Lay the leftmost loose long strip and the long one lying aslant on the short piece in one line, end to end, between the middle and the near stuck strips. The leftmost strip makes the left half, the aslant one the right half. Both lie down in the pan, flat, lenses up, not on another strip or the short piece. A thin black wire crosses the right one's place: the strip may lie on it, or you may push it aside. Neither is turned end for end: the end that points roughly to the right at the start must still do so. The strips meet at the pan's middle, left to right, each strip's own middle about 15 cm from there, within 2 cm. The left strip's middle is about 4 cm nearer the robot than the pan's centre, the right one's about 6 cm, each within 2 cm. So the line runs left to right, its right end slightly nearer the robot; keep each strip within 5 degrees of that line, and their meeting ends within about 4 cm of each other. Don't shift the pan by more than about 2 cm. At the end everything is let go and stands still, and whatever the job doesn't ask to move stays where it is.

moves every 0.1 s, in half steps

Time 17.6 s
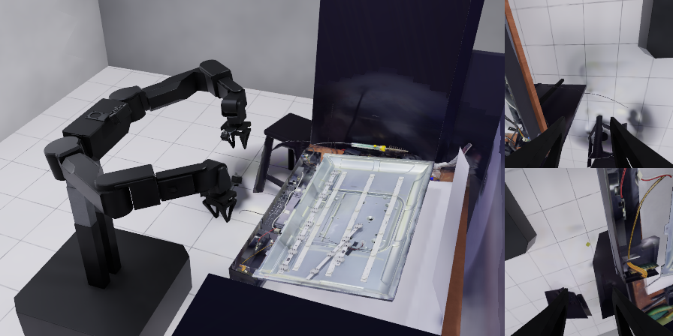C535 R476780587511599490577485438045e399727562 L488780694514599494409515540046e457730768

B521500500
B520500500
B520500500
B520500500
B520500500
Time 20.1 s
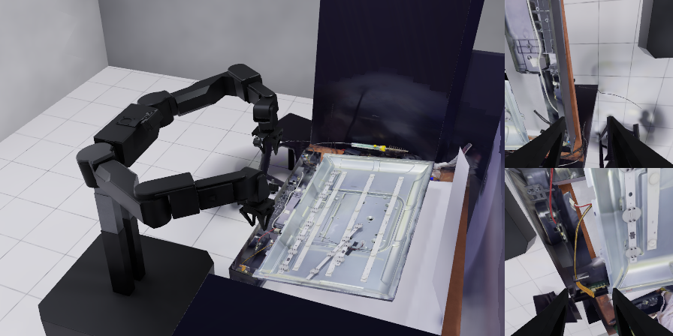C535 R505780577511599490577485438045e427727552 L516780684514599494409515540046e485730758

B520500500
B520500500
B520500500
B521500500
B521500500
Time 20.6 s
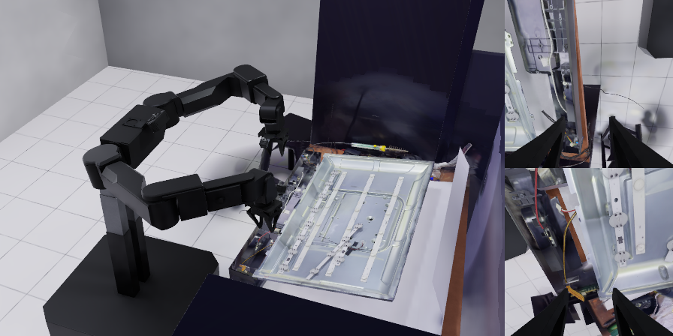C535 R510780575511599490577485438045e433727550 L522780682514599494409515540046e491730756

B521500500
B521500500
B521500500
B521500500
B521500500
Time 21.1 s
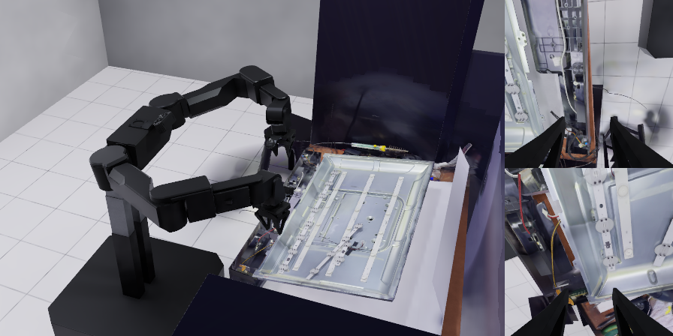C535 R517780572511599490577485438045e440727548 L529780679514599494409515540046e497730753

B520500500
B520500500
B520500500
B520500500
B521500500
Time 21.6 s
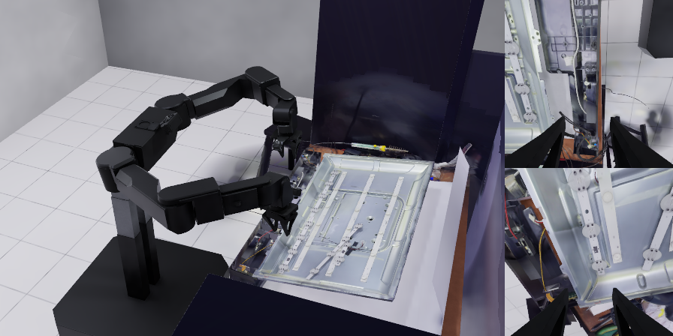C535 R522780570511599490577485438045e445727546 L534780677514599494409515540046e503730751

B521500500
B521500500
B521500500
B521500500
B521500500
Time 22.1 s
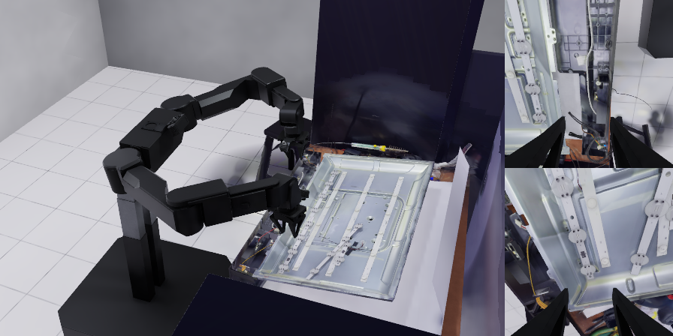C535 R528780568511599490577485438045e451727544 L540780675514599494409515540046e509730749

B521500500
B520500500
B520500500
B520500500
B520500500
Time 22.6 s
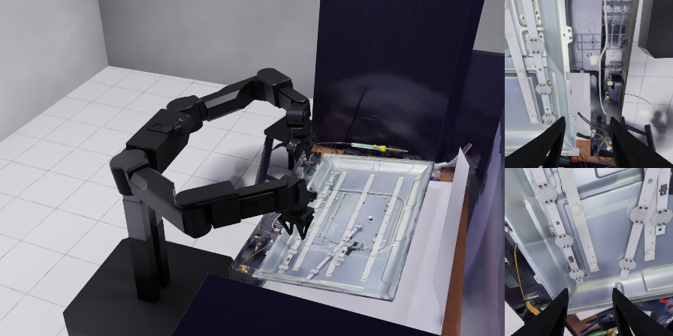C535 R534780566511599490577485438045e457727542 L546780673514599494409515540046e515730747

B521500500
B521500500
B521500500
B521500500
B521500500
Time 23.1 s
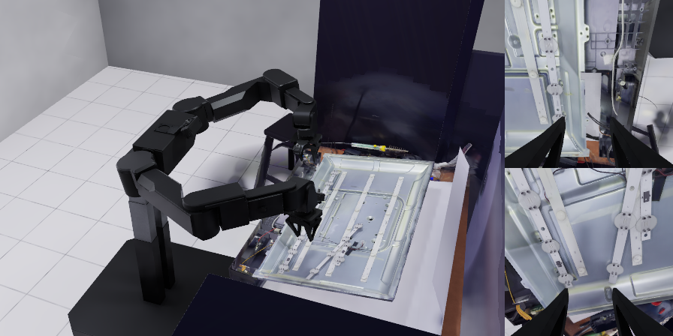C535 R540780564511599490577485438045e463727540 L552780671514599494409515540046e521730745

B521500500
B521500500
B520500500
B520500500
B520500500
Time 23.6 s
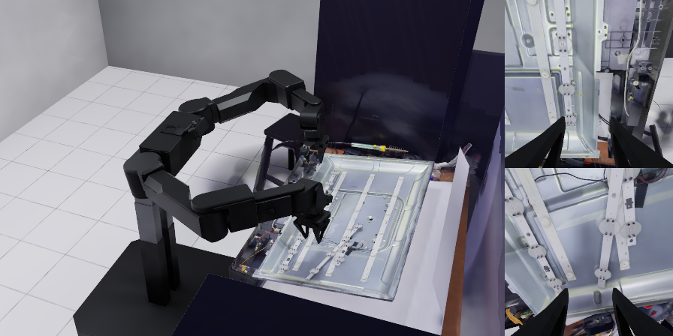C535 R546780562511599490577485438045e469727538 L558780669514599494409515540046e526730743

B520500500
B521500500
B516500500
B511500500
B506500500
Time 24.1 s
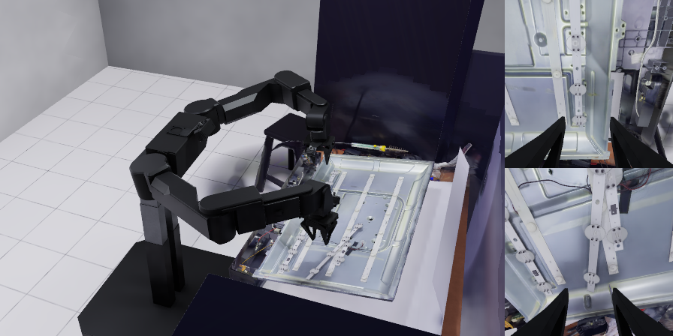C535 R551780560511599490577485438045e473727536 L563780667514599494409515540046e531730741

hold
hold
hold
R504504505499500498500 L497506484500500500476
R508508510498500494500 L492512467500500500476
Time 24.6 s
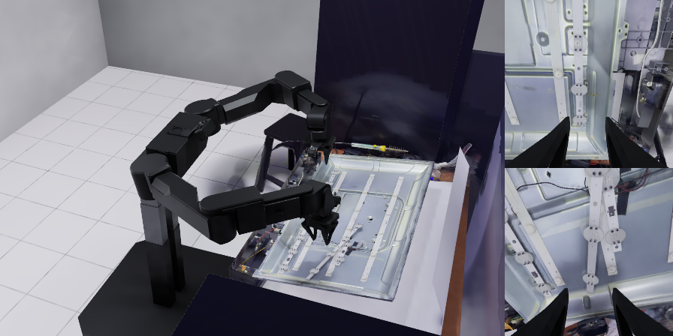C535 R552780560513599490576484437045e474727536 L563780666514599494409515538028e532730740

R512514517495500491500e507478514 L485524440500504500486
R514520527495500491500e511472519 L481530422e523474434
R512522528488498491500 L474542416501506504500e523472422
R515526537490496491500 L480540424508504499500
R511532538493496492500e518488521 L482528419
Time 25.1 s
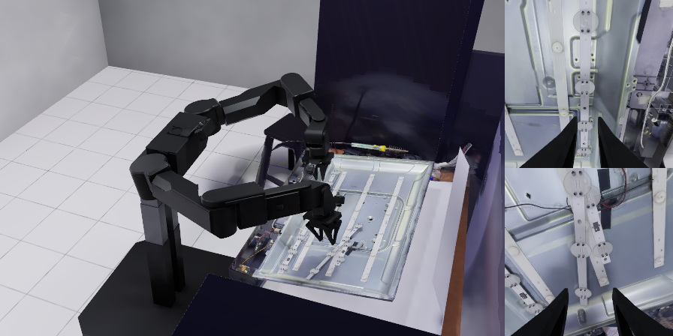C535 R557783563524596486570473434045e475724538 L560787649514599494409515538021e537726726

R510534535493496492500e518486521 L482536424
R502530523490496497500 L486542441e511488435
R505518520494496496500 L489544457e506484445
R504524511 L498534484506502498500
R502534512 L505520490
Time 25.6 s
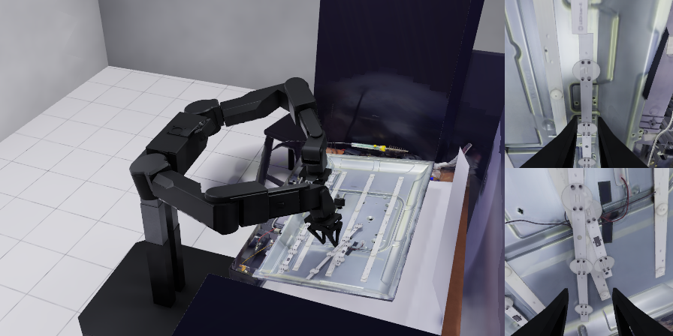C535 R559787565529594481569466436045e477723541 L557796638513599494410515540021e540726714

R503534509e515502512 L502522495
R503538508e515504514 L501522496e502496487
R499528504 L498524494e501494485
R502518506 L500520500
R501518504 L502508495
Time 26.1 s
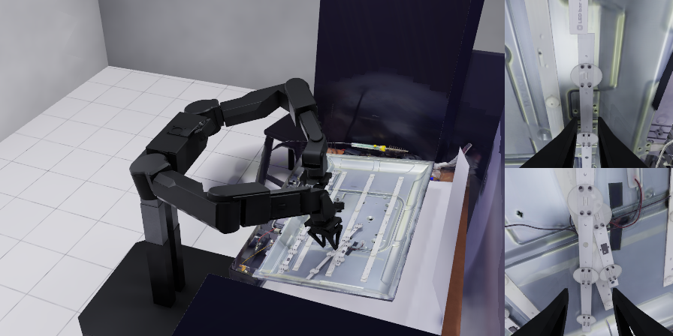C535 R560791566529594482570466437045e479723542 L558800638513599494409514540021e540726713

R501522504 L500506494
R501520504 L498508494
R501518504 L496506495
R501514502 L496506495
R501512502 L496506495
R501514502 L496506495
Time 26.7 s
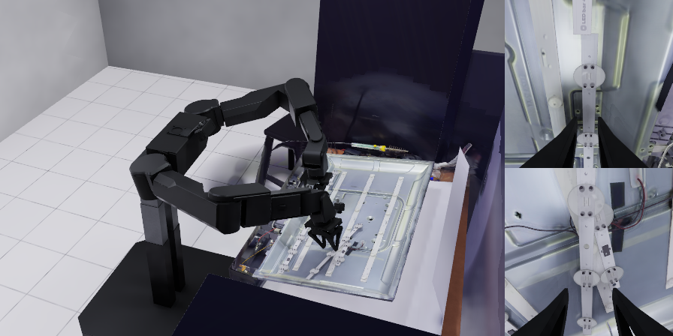C535 R560792566529594482570467437045e479723542 L558800638514599493409515540021e540726712

R501514502 L499502496
R499512504
R499504503
hold
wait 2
R502506499 L498508501
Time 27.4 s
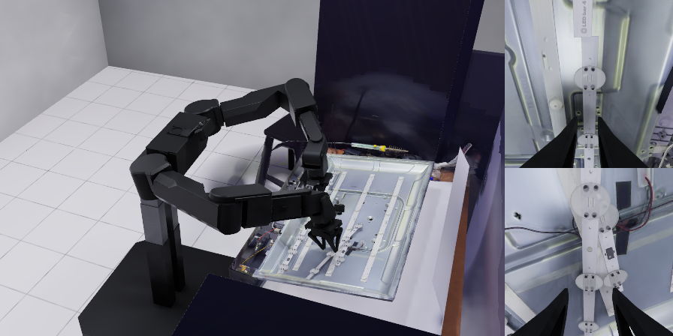C535 R560794566528594482570467437045e480724542 L558800637514599493410515540021e540726712

R504516499 L500516500
R506524498 L498524501
R503524497 L498522501
R505516496 L500518500
R507514495 L502516499
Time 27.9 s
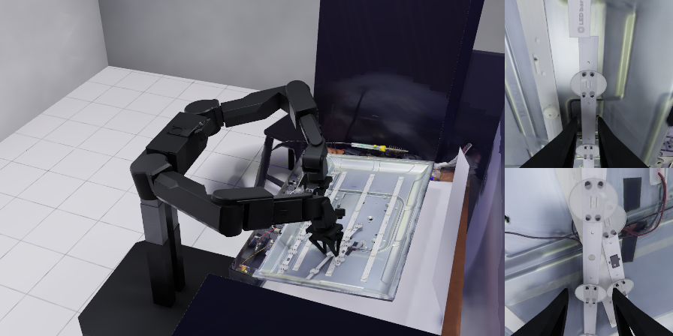C535 R561798566528594482570467437045e481726543 L559803637514599493410516540021e541728711

R505514496 L500518500
R503516497 L500518500
R501516497 L500516500
R501516497 L498516501
R501514497 L498514501
R499514498 L498514501
R499514498 L496514501
R499512498 L496512501
R499512498 L496512501
R499512498 L496510501
R500500500500500500500 L500500500500500500500
hold
R500498500 L498498501
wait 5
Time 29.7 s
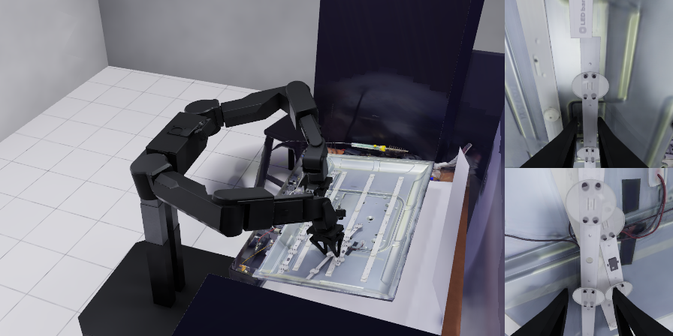C535 R562798565528594482571467438045e482727543 L559804637515599493410516541021e541728711

R500498500500500500479 L498498501500500500490
R500498500500500500479 L498500501500500500490
R500498500500500500489 L498498501500500500493
R500498500500500500494
R500498500500500500494
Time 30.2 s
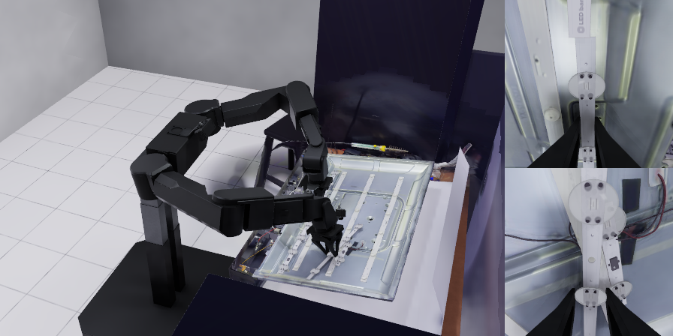C535 R562798565528594482571467438030e481726543 L559804637515599493410516540014e541728711

R500498500500500500494
R497494503500500500504 L501494504500500500507
R493490505 L503488508
R488482508 L503478509
R486470509 L501468508
R484450514 L498446507
R482438515 L494434508
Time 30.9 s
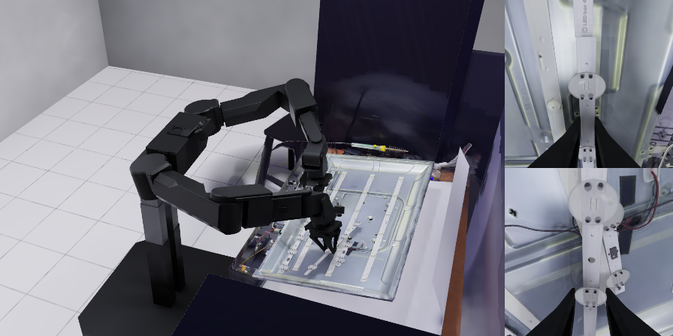C535 R559794566527594479571466438030e480724543 L558799638514599495410515541014e540725711

R487456511 L499454509
R493478509 L505478507
R494492508 L503494508
R496494508 L503496508
R496494508 L503496508
R496494508 L503496508
R496494506 L502496506
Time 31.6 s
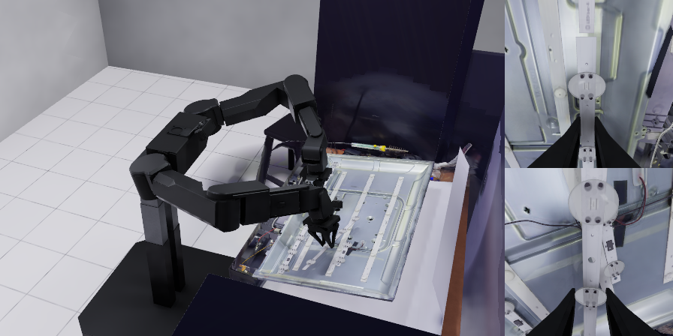C535 R558790567528594480571466438030e478722542 L558795639515599494410516541014e539722713

R499496503 L501496502
R501496502
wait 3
R496500506501494504500 L521494495
R491500512503488508500 L541492490
R489504517503482509500 L577490479
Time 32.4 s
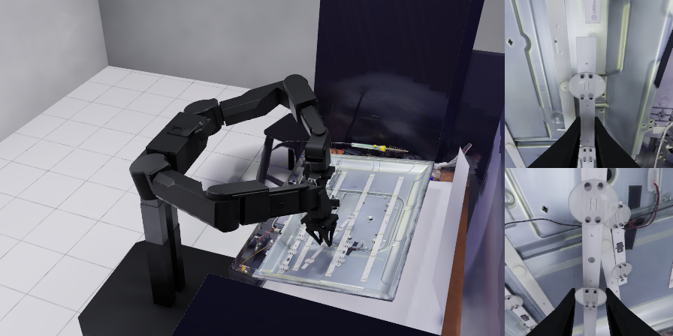C535 R556791569525596484576470442030e478722542 L562793640514599494410515542014e539723712

R488508519505478513500 L594490471498496501500
R491518516505476515500 L591502464
R501526510505474515500 L589516469500494500500
R508532504504482511500 L558542479503494501500
R509540497501490510500 L533552484501494502500
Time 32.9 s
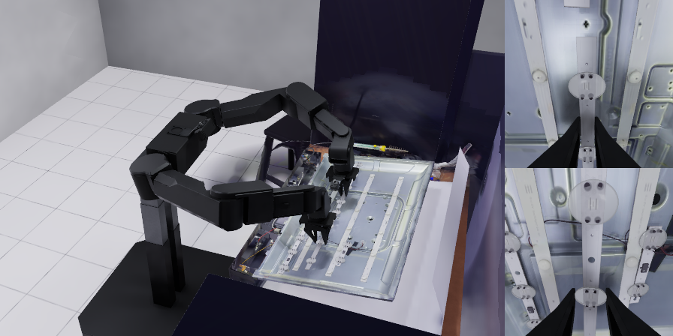C535 R553793573517598492589481459030e480722544 L580792635515599493410516540014e540725701

R506536494500496506500 L509546488
R508530493 L500536489
R507530491 L500524487
R506532492 L497522486
R504528492 L495520487
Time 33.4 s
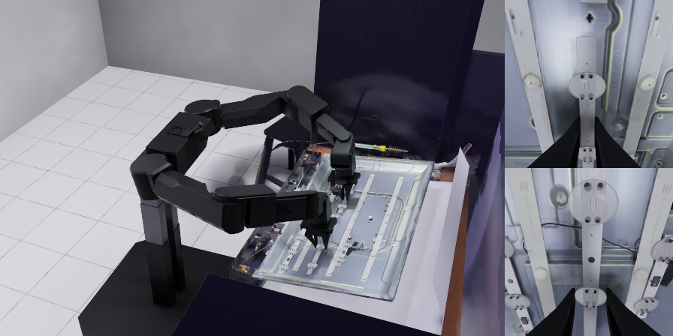C535 R554798574515599495591484461030e482725544 L582798635514599493409516539014e541728700

R504524492 L493518487
R504518494 L495516487
R504518494 L495514487
R502516495 L495514487
R502516495 L495512491
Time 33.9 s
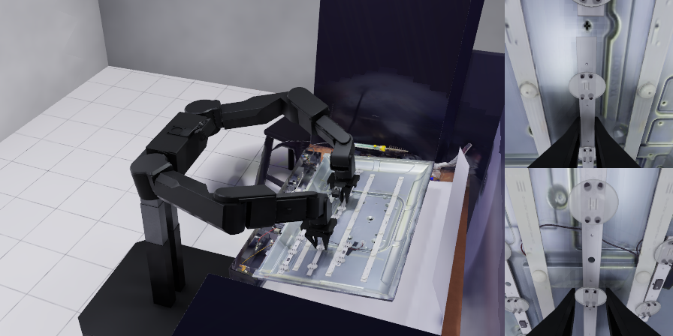C535 R554798574515599495591484461030e483726544 L581799633513599493410515540014e542729699

R502516495 L499508498
R502516493
R502510495
R503504497
hold
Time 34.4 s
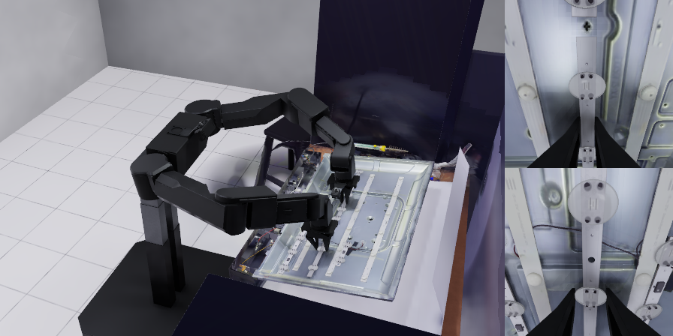C535 R555800573515599494591484461030e483727545 L581800633513599493409515540014e542729699

hold
hold
hold
R499502498500500500516 L499500498500500500516
R499500498500500500516 L499500498500500500516
R500500500500500500512 L500500500502500499512
